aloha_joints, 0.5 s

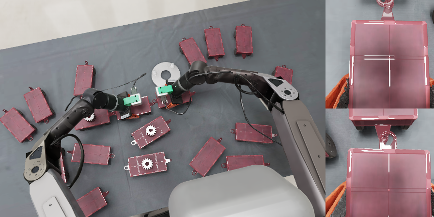R joints 23 163 -103 0 -54 -35, 509 -16 48, 1 50 -86, 100 -2 0, 75. L joints -22 152 -104 -9 55 53, 508 132 34, -2 -51 -86, -100 3 0, 75. Camera 214 82 923, 28 -8 -96, -26 -97 0
[-0.377, 2.645, -1.815, -0.162, 0.957, 0.924, 0.76, 0.401, 2.841, -1.805, 0.000, -0.945, -0.603, 0.76]

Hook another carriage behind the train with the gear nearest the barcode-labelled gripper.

[-0.377, 2.645, -1.813, -0.157, 0.966, 0.919, 0.62, 0.411, 2.845, -1.809, 0.016, -0.961, -0.607, 0.62]
